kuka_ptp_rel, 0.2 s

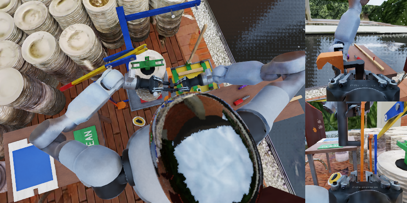R joints -172 -27 82 88 63 47 -40, 312 -123 526, 6 97 -23, 100 -7 -6, 21. L joints 15 -45 40 -106 -44 7 51, 281 -113 659, -30 -91 -29, -95 30 4, 21. Camera 50 58 1474, 22 -6 -97, -28 -96 0

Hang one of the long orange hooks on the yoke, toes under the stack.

R: PTP_REL {A1 -0.12, A2 0.04, A3 0.18, A4 0.09, A5 -0.03, A6 0.01, A7 -0.12}
R: GRIP(26.3)
L: PTP_REL {A1 -0.01, A2 0.00, A3 0.05, A4 0.15, A5 0.05, A6 0.10, A7 0.02}
L: GRIP(0.0)
